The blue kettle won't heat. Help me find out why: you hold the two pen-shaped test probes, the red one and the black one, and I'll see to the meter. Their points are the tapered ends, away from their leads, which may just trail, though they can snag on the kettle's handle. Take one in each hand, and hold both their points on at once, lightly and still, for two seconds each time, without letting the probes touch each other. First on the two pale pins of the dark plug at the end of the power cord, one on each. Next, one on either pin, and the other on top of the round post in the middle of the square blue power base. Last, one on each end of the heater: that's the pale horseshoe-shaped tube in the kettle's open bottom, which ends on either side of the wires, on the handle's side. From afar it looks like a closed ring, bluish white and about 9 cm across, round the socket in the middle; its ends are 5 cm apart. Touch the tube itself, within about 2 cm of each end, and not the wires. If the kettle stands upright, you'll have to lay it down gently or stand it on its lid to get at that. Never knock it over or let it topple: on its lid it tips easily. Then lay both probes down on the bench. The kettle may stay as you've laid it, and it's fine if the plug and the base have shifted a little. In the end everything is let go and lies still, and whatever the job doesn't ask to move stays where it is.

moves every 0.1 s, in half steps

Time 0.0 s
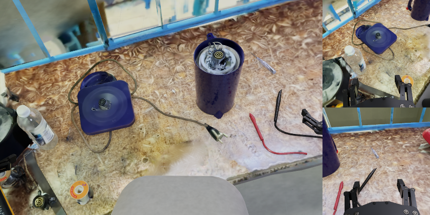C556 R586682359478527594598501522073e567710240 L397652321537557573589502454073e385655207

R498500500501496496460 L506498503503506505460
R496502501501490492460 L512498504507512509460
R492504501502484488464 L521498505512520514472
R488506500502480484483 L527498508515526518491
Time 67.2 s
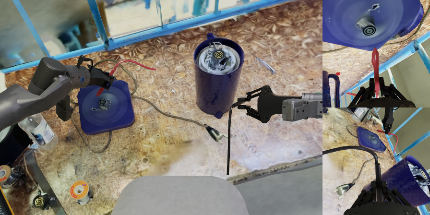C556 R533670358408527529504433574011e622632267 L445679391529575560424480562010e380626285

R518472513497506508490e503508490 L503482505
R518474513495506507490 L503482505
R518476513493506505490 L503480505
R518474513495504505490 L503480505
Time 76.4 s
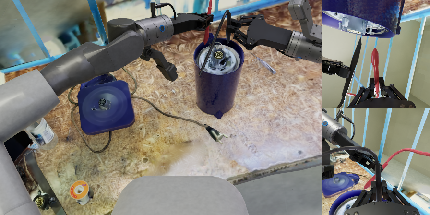C556 R528638394409495542542479588011e609636289 L518637401574534558433527569010e408615308

R500514500 L496522497
R500510500 L496518497
R500510500 L496516497
R500512500 L498516498
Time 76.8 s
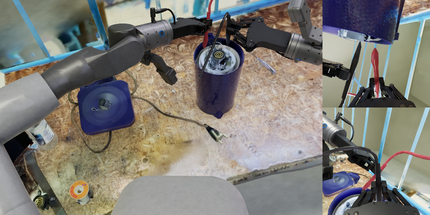C556 R528640394409495542542479588011e609637290 L518641400574534558433527569010e407616308

R500512500 L498516498
R500510500 L498516500
R500506500 L498510500
R500506500 L498510500
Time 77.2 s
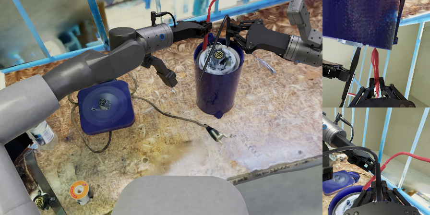C556 R528642394409495542542479588011e609637290 L518643400574535558433527569010e407617309

R500506500 L498510500
R498506500 L498512498
R498504500 L500510498
R500504500 L500508500
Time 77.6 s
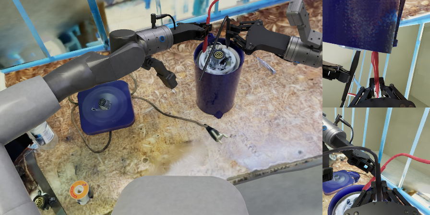C556 R528643394409495542542479588011e608637290 L518645400574535558433527569010e407618309

R500504500 L500510500
R500504500 L500506500
R500504500 L500506498
R500504500 L500508498
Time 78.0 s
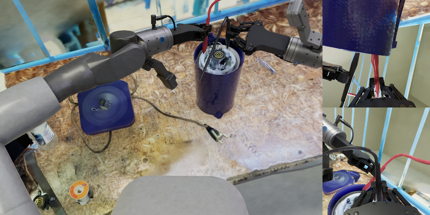C556 R528643394409496542542479588011e608638290 L518646400574534558433527569010e407618309

R500504500 L500510498
R500504500 L498510500
R500506500 L498508500
R500506500 L498508500
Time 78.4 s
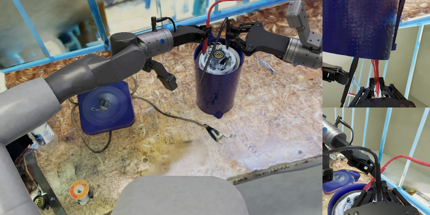C556 R528644394409496542542479588011e608638290 L517647400574535558433527569010e407618309

R500506500 L500508498
R500504500 L500506498
R500504500 L500506498
L498504500
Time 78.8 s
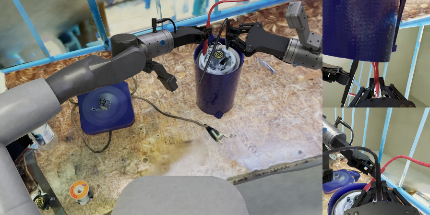C556 R528644394409495542542479588011e608638290 L518648400574534558433527569010e407619309

L498504500
L498504500
L498504500
L498504500
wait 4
L500504500
L500506500
L500506500
L500504498
L500504498
L500504500
L500504500
L500504500
hold
hold
hold
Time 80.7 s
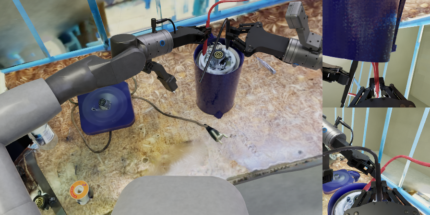C556 R528644394409495542542479588011e608638290 L517648400574534558433527569010e407619309

hold
hold
hold
hold
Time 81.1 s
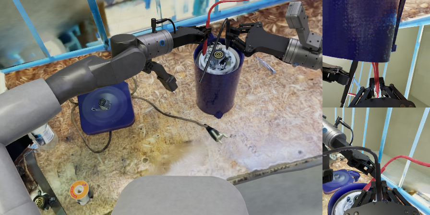C556 R528644394409495542542479588011e608638290 L517648400574534558433527569010e407619309

hold
hold
hold
hold
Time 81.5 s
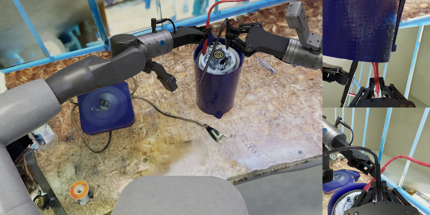C556 R528644394409495542542479588011e608638290 L517648400574534558433527569010e407619309

hold
hold
hold
hold
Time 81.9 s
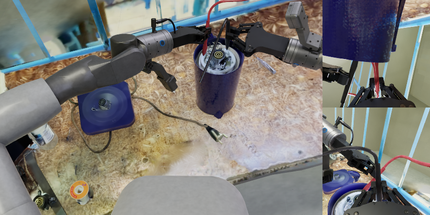C556 R528644394409495542542479588011e608638290 L517648400574534558433527569010e407619309

hold
hold
hold
hold
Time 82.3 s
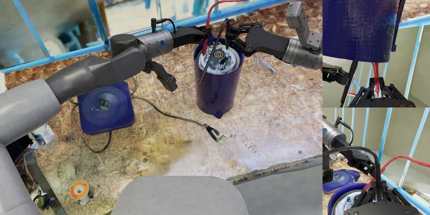C556 R528644394409495542542479588011e608638290 L517648400574534558433527569010e407619309

hold
hold
hold
hold
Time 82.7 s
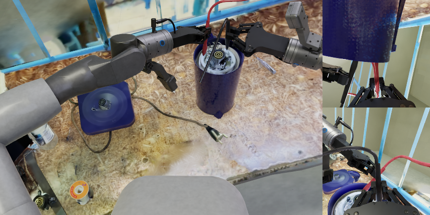C556 R528644394409495542542479588011e608638290 L517648400574534558433527569010e407619309

hold
hold
hold
hold
R500492500 L500490498
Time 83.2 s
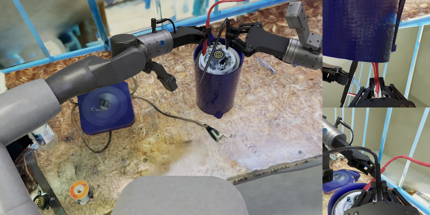C556 R528644394409495542542479588011e608638290 L517648400574534558433527569010e407619309

R500484500 L500478498
R500478500 L500468498
R500472500 L502456500
R500466498 L504446503
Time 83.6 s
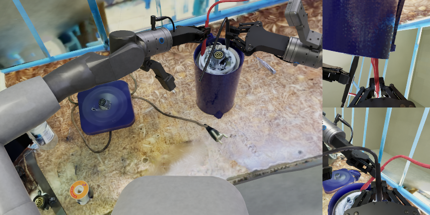C556 R528644394409497542541480589011e608637290 L517647400573537557432527568010e407618309

R500460500 L506442503
R500456500 L497446506502498500491
R500452500 L489450508500496502491
R500450500 L486448510500496502491
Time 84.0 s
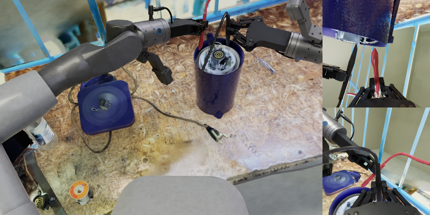C556 R528640394409498542541480589011e609636289 L515642401571541558430527566010e408615308

R509458497507500497490 L484464512499496504491
R515464496507500491490 L482476513499494504491
R519468497508500489490 L480484513497494504491
R518470499507500491490 L480488511497494504491
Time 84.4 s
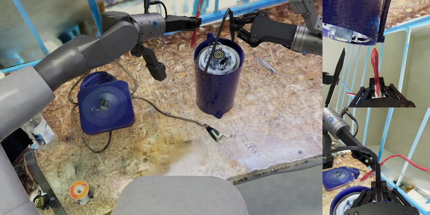C556 R530637394409503541539476589011e609633288 L510642403566547559426526563010e408613307

R521478497508500489490 L482490511497494504491
R523488495508500485490 L482494511499496504491
R525490496507500483490 L482494513499496504491
R525488498506500485490 L484494512499496504491
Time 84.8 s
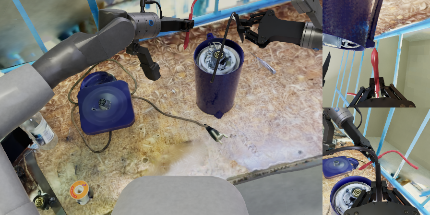C556 R534638393410514541535469588011e610630287 L506645405562552559423524559010e409612307

R521492495508500485490e505496493 L486496510497496504491
R521498493506498485490e505498493 L489500508497494504491
R518498490504496484490 L489500508498494502491
R519500493506498485490 L491502507498496502491
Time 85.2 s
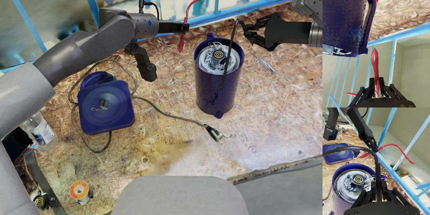C556 R539642391412525540530463588011e611629286 L502649406557557559420523555010e409612308

R517498492506498485490 L493504507496494501491
R518502490506496485490 L497506506494494501491
R518500490506496487490 L497506504494494499491
R519502493506498487490 L497508504494494499491
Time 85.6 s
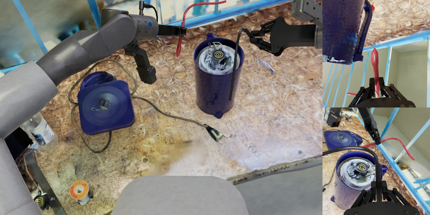C556 R542646389414534538524459588011e611628285 L501653407554562558417524551010e410612308

R513496494505498491490 L499502504496496499491
R511496492503496490490 L501500504496496499491
R513500492504496488490 L499502504496494499491
R517502492506496487490 L500506502494494499491
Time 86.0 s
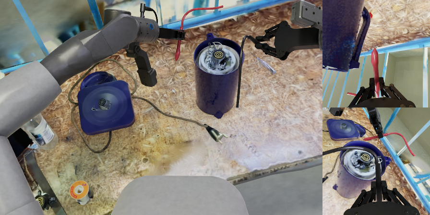C556 R546650388418543537517457589011e612626284 L499658407550566556415526546010e412613309

R517502492506494487490 L500506502494494499491
R515500492506496489490 L499504504496494499491
R513500494506496489490 L499504504496494499491
R513502492506494489490 L499504504496494499491
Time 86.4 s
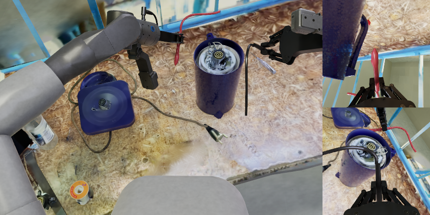C556 R550654386421551535510454588011e612625283 L498663406547570554413527541010e413613310

R515502492506494489490 L499504504494494499491
R515504492506496489490 L501504504494496499491
R515504492506496489490 L501504504496496499491
R509496495505496495490 L501498504
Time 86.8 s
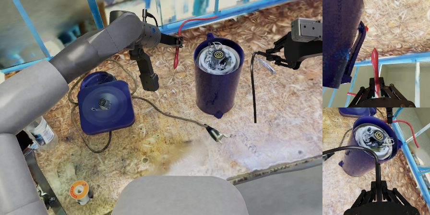C556 R553658384425557534504453588011e612625283 L497667406544574551411527537010e415614311

R507498497505496495490 L501498504498496498491
R510504498505496491490 L499500504496494499491
R512508498504494486490 L499506504494494499491
R510508498504494486490 L501506504494494499491
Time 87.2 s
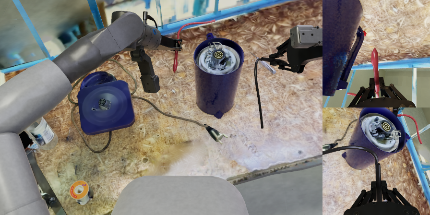C556 R556662383429562532498452588011e612624283 L496670406542576550410528533010e416614312

R510508498504496488490 L499506504494494499491
R504500499505496495490 L501498504
R502502500503496492490 L501498506498496500491
R506508503502496488490 L501502504496494499491
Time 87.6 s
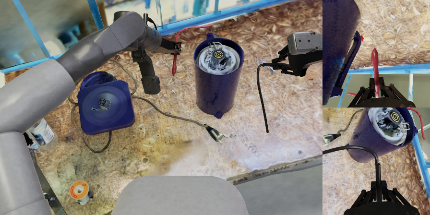C556 R559667383434569531492453588011e612624283 L495674406539579547408528528010e418615313

R505512505502496488490 L501506504496494499491
R503512507502496488490 L499508504496494499491
R503512505502496488490e489482508 L499508504494494499491
R499500504503498492490e491482503 L501498504
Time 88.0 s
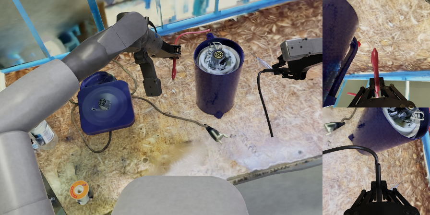C556 R561672383441575529486455588011e610622285 L494678406536582544407528523010e420616314

R501500506501498492490 L501498506498496498491
R501508506499498490490 L501502506496494499491
R501514506500496488490 L499508504496494501491
R503516505500496488490 L501508504496494499491
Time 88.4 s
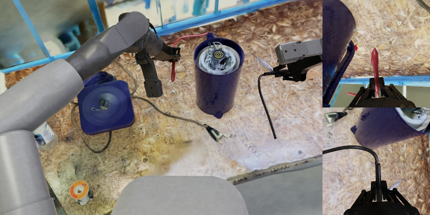C556 R562677384447580527482458589011e608621287 L493682406533585541406528519010e421617315

R501514506500496488490 L501508504494494499491
R503514505498496488490 L499508506494494499491
R504516503498496488490 L499508506496494499491
R504518503498496488490 L499510506496492499491
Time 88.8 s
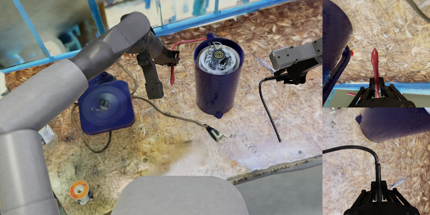C556 R564682384455586524476463590011e606620289 L491687405530588538405527513010e423619316

R504518503498496488490e482482511 L501510504496492499491
R504514503498496488490e482480510 L501506506496494499491
R506510501500496488490 L499506506496494499491
R506510501500494488490 L499508506494492499491
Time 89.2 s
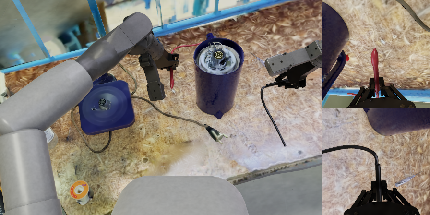C556 R567688383464591520471468590011e603618292 L490691405528590534404526508010e426620317

R506514499498494488490 L499512504494492499491
R504514499498494488490 L501512506496494499491
R504514499498494490490 L501508504496494499491
R504514499497494491490 L501506504496494499491
